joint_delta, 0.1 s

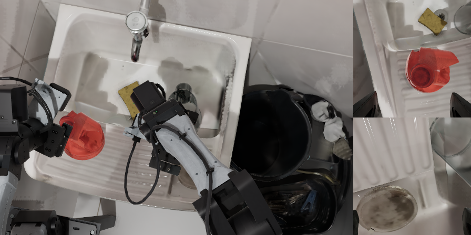R joints 44 114 75 -56 4 -39, 248 -10 10, -2 -11 -99, 99 -14 -1, 98. L joints 11 60 47 -55 9 24, 228 250 125, 39 -8 -92, -25 -97 -2, 69. Camera 111 -35 1073, 18 4 -98, 19 -98 0

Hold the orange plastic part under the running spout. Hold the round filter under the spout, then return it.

R437527494424431347501 L504495492502519502501
